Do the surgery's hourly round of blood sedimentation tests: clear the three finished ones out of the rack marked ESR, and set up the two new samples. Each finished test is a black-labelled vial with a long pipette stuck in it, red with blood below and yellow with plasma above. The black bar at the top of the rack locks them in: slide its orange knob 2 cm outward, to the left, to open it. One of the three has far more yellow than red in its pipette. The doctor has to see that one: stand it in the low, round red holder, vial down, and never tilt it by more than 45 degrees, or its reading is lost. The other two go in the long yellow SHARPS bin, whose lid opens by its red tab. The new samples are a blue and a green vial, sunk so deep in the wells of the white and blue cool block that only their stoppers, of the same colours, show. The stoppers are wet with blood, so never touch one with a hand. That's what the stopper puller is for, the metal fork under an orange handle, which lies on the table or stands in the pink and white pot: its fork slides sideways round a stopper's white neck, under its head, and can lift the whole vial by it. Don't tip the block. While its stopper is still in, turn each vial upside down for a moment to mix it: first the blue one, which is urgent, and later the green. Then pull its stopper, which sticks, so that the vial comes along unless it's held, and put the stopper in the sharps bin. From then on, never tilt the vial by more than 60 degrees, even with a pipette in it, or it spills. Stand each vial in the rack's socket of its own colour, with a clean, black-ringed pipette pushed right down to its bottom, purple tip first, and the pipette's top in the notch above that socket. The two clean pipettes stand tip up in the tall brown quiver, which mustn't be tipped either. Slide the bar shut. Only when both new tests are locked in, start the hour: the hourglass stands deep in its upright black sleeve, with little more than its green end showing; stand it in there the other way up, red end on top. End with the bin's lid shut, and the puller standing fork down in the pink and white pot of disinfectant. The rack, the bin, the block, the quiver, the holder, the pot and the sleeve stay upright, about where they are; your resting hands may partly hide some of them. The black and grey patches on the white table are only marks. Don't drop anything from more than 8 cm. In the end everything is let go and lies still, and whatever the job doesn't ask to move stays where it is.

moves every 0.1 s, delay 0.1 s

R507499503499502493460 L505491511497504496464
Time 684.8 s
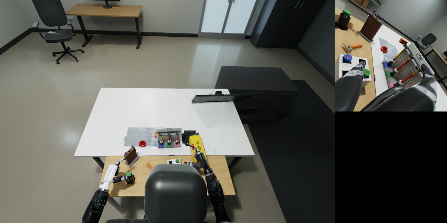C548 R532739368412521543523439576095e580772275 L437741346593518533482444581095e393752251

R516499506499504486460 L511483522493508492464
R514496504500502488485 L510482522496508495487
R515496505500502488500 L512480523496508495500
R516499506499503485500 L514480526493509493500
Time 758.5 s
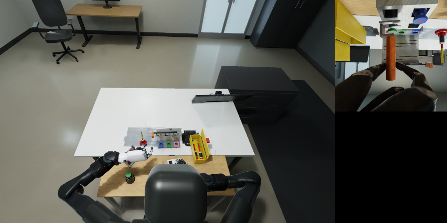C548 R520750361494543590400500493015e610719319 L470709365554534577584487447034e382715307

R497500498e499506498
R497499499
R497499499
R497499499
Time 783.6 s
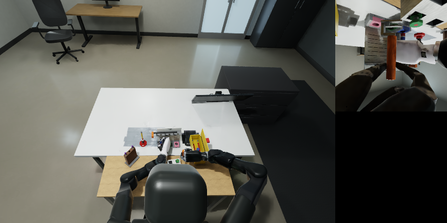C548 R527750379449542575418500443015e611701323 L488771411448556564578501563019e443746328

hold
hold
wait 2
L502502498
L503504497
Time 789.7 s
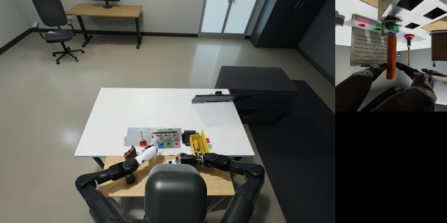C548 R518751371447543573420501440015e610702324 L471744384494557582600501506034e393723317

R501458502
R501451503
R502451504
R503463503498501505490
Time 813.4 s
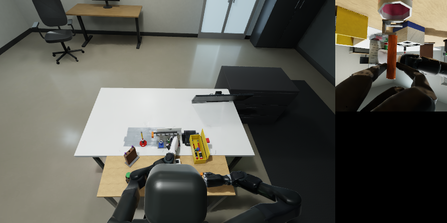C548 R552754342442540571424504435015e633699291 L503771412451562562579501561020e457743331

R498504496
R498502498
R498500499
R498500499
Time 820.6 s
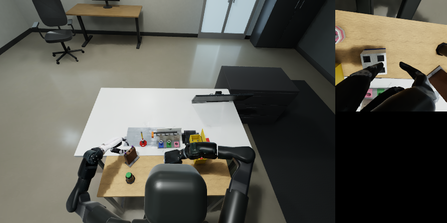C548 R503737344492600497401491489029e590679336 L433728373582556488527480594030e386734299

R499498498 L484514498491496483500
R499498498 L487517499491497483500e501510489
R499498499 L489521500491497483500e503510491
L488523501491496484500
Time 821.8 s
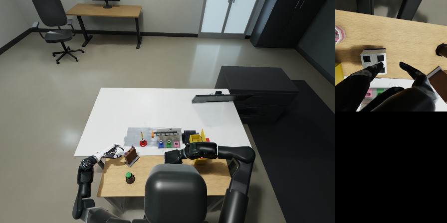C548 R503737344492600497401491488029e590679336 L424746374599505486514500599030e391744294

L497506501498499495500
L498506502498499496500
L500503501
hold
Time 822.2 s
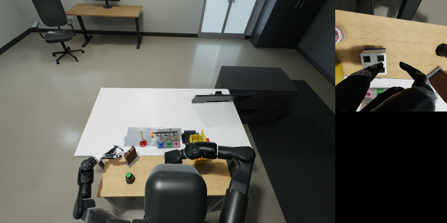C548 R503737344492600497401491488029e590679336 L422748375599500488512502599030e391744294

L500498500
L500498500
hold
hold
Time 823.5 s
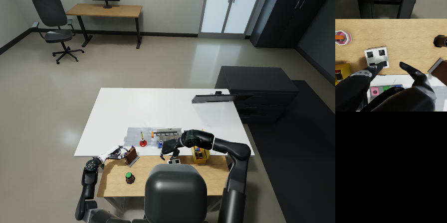C548 R496725354497598482400498502029e579675339 L430747374599499487513500599030e393747293

R461505506492500499500e457521512 L499502501499499500473
R461507505492500499500e456526511 L499502501499499500492
R458508503491501500500
R459511502491500499500
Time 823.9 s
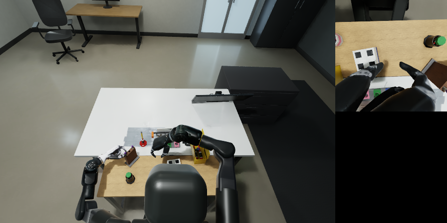C548 R485725357498597474400499503029e566680343 L430747374599499487513501599010e393747293

R460511503492500498500
R474508501496500499500e467521500 L499494500500500501507
R487504498e486518500 L499487500
R494501496 L499476501
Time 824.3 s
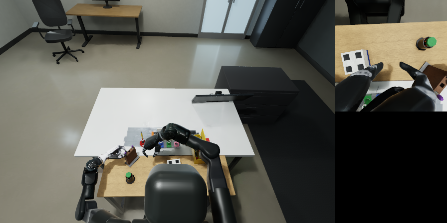C548 R473728358500594467400501502029e551686345 L430747374599499488512502599010e393746293

R500503500 L500466500
R501502501 L500459501
R501501502 L500459501
Re499509500 L500460501e484476504
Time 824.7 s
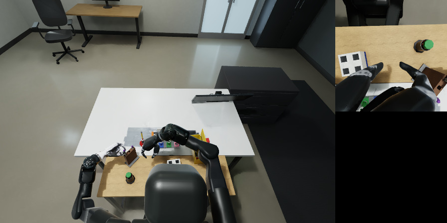C548 R472728358500594466400501503029e551688345 L430735374599500488512504599010e389741294

Re499511500 L500459500e483473503
L498461500
L500461500
L501459500
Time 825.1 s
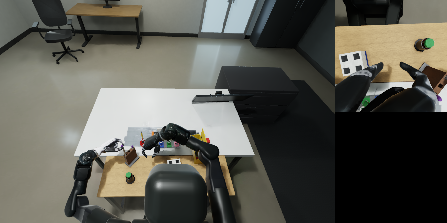C548 R473728359499594466400501503029e551690345 L430722374599500489511504599009e384732296

L501457500e485467503
L502464498503501500500e484467499
L501475497503501502500
L506487492504502502500
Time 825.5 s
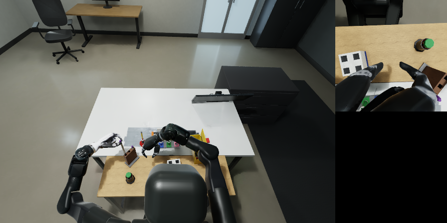C548 R473728358499594466400501503029e551691345 L429709374599500489511501599009e380723297

L510495488504503502500e491488489
Re499506500 L517501479507505504500e489488482
Re499506500 L520507472509506507500
L524508468509508507500
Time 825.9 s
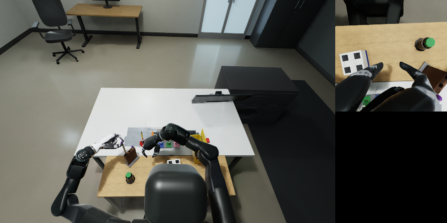C548 R473728359500594466400501503029e551691345 L435708367599507484516492598009e377720293

L524509468509508506500e492493480
L523507469510507506500e492490481
L522508469509507507500
L524510469509508507500
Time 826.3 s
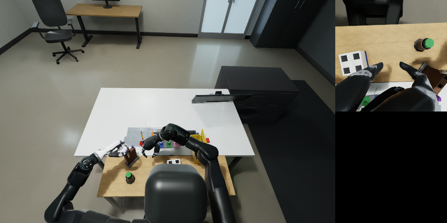C548 R473728359499594466400501503029e551692345 L444711356596518477526480595009e374719286

L525510469510509507500
L521507475509507505500
L521506476510508505500e498497494
L523508474512509507500e498497496
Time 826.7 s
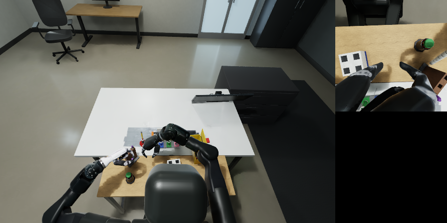C548 R473728358500594466400501503029e550692345 L452714346592530473536469588009e373719283

L517507479508507505500
L516506481508508505500
L519508480512509507500
L523509478514511508500
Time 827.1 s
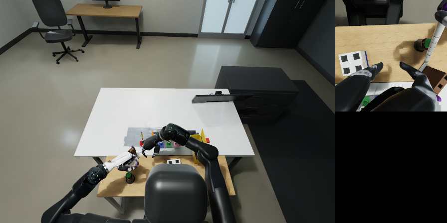C548 R473728359500594466400501503029e550692345 L458718339585544470548462579009e374720283

L522510479514512508500
L520509483514512509500
L518508485514512509500
L516508489515512508500
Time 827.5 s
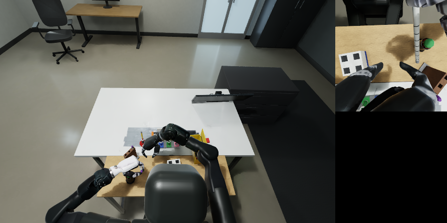C548 R473728359500594466400501503029e550692345 L465723332574560469563455563009e375723285

L514509493515511508500
L511509497514511508500
L509508500514511508500
L507509504514510509500
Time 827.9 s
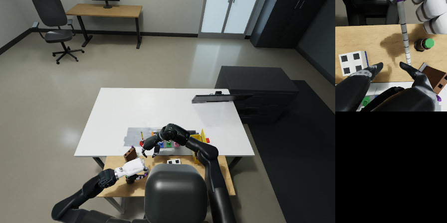C548 R473728359500594466400501503029e550692345 L469727330561575474577451542009e378726290

L506509506514510509500
L505508508514511509500
L504508510514510508500
L502508512513509508500
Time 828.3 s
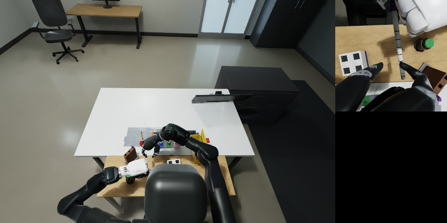C548 R473728359500594466400501503029e550692345 L471731334549586484587455522009e381726296

L501507511511508507500e497479514
L500505510509507506500e490465512
L496505507507506507500
L496504507506504506500
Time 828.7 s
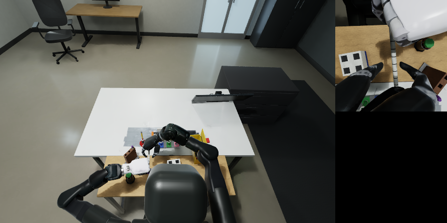C548 R473728359500594466400501503029e550692345 L471734338541591492591459508009e380720300

L498503506505504504500
L499502506505504504500
L498502506505503505500
L498501506505503504500
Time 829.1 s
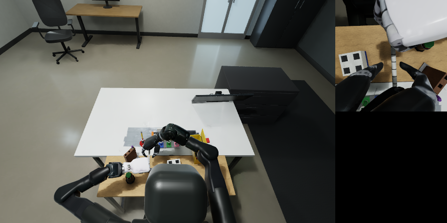C548 R473728359500594466400501503029e550692345 L471736340536593497593464502009e379713303

L499500503503503502500e499486504
hold
hold
hold
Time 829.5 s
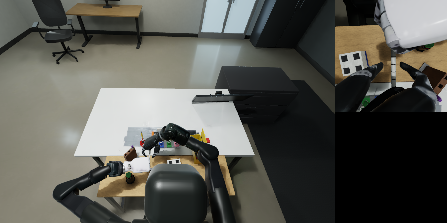C548 R473728359500594466400501503029e550692345 L471736341535594498594465499009e379710304

hold
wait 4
R499508498
R498517497501499500500
R498522494
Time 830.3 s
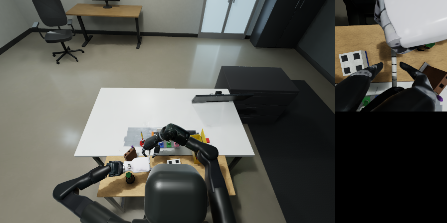C548 R473731359500594467400501504029e551694345 L471736341535594499594465498009e379709305

R498522492 Le498484502
R499514494 Le498484502
R499506497 L498499502
R499501500499500501473
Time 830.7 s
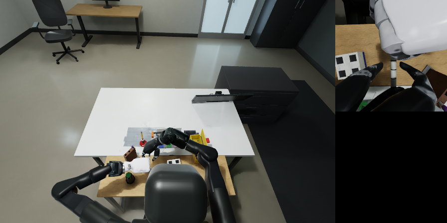C548 R473736357501594467400502503029e551697345 L470736341534594498594466498009e379706305

R499500500500500501473
R499500499500500501493
L500502500
hold
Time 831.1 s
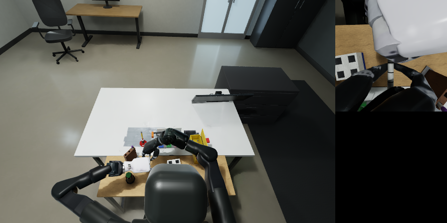C548 R472737356500594466400501502006e551698345 L471736340535594498594465497009e379706305

hold
hold
hold
hold
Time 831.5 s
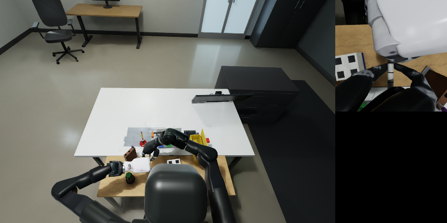C548 R472737356500594466400501502006e551698345 L471736340535594498594465497009e379706305

hold
L500500500500499500531
L500500500500499500531
L500500500500500500515
L501499499500501499505
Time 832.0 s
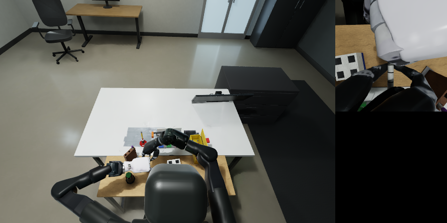C548 R472737356500594467400501502006e551698345 L470736341534594499594466499028e379706305

hold
hold
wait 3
L497493500
L495487500
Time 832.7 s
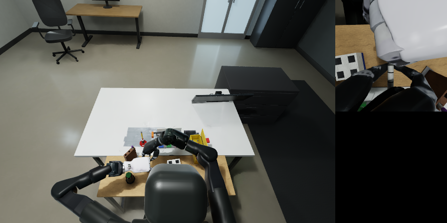C548 R472737356500594467400501502006e551698345 L470736341535594498594465498029e378704305

L494484500
L495485501e497476498
Re497506499 L495488501e497476499
Re498506499 L495490501
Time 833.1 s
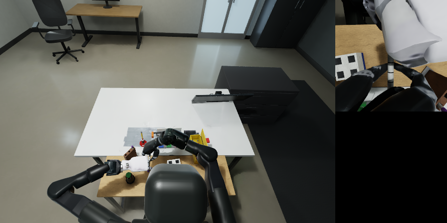C548 R472736357499594467400500503006e551698345 L468731340535594498594465498029e377700304

L497490501
L497491500
L497492501e499484499
L498493501e500483499
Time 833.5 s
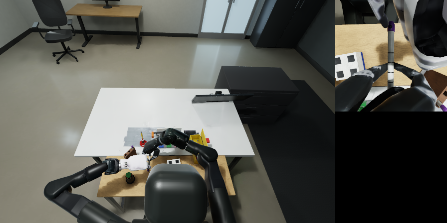C548 R472737357499594467400500503006e551699345 L467728340535594498594465498029e377695303

L498495501
L500496501
hold
hold
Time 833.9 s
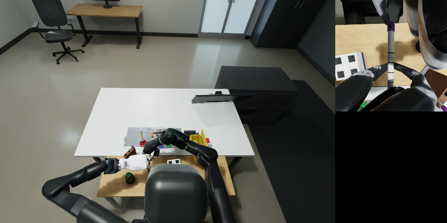C548 R472737357499594467400500503006e551699345 L467727341534594499594466497029e377692303

hold
hold
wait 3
L503506501
L506510501
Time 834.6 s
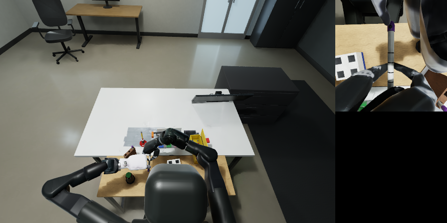C548 R472737357499594467400500503006e551699345 L467727341535594499594465498029e377692304

L508512500
L506509499
L504508499e503496505
L503509500e502494505
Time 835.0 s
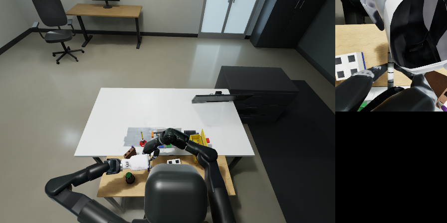C548 R472737357499594467400500503006e551699345 L469730342535594498594465500029e378694305

L503508499
L504506499
L504507499
L503506499
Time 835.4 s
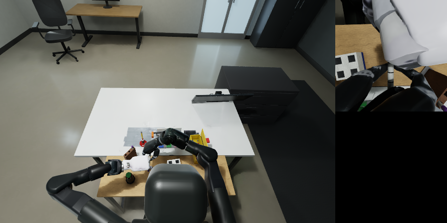C548 R472737357499594467400500503006e551699345 L470733342535594499594465499029e379693307

L502504498e502496503
L501502499e501495502
L501500500501501500473
L501500501501501500473
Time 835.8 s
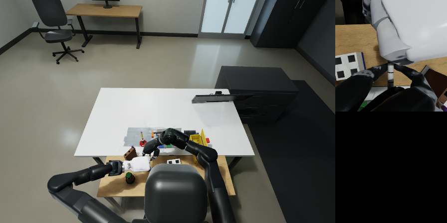C548 R472737357499594467400500503006e551699345 L470734341535594498594465499017e379693307

L501500500501500500493
hold
hold
hold
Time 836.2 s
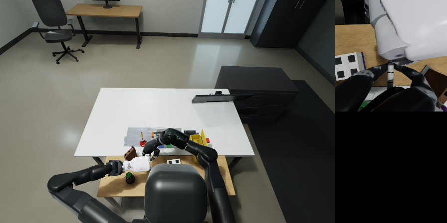C548 R472737357499594467400500503006e551699345 L471734341535594499594465499011e379693307

L500500500500500500505
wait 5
R500500500500500500519
R500500500500500500519
R499499500500500500509
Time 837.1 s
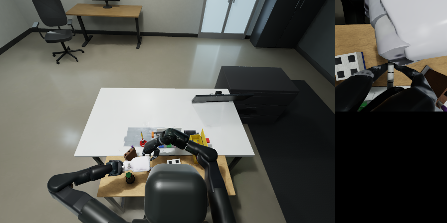C548 R472737357499594467400500503014e551699345 L471734341535594499594465499011e379693307

hold
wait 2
R502493501
R505486502
R504491502
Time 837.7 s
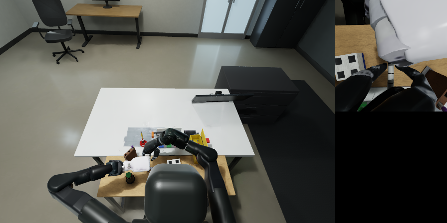C548 R473735356500594466400501502014e551699345 L471734341535594499594465499011e379693307

R502499501
R501504500
R501503501
R502502502
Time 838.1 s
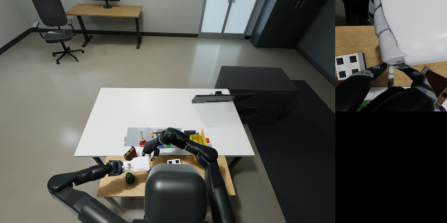C548 R473735356500594466400501502014e551698345 L471734341535594499594465499011e379693307

R501501502500501500488
R501500502500501500488
R501500502
R501500502
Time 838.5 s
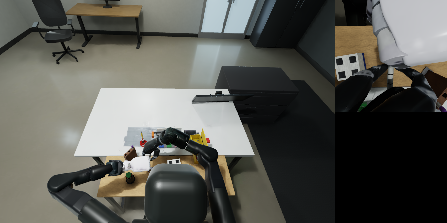C548 R473735356500594466400501502009e551698345 L471734341535594499593465499011e379693307

R501500502
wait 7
L500501500500500500529
L500501500500500500529
L500500500500500500515
